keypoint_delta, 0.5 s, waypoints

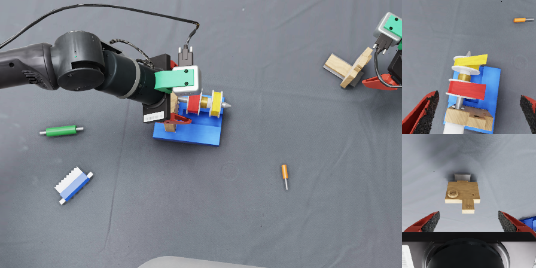R 343 788 319, -39 90 22, -55 -3 -84, 97. L -31 748 236, 58 81 3, 2 3 -100, 74. Camera 921, 0 97 22, 100 0 0

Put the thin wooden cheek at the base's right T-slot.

R512503498517498508506508504 L498501486522489509488503514
